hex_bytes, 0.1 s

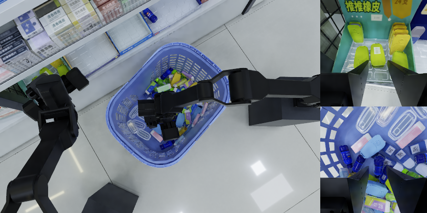R 20 982 88, -4 98 -19, -20 18 96, 32. L -330 719 178, -50 62 61, 78 1 63, 35. Camera 1058, 0 99 15, 100 0 0

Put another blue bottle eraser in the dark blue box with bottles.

80D81084E7F583D829A83800800800800800800783
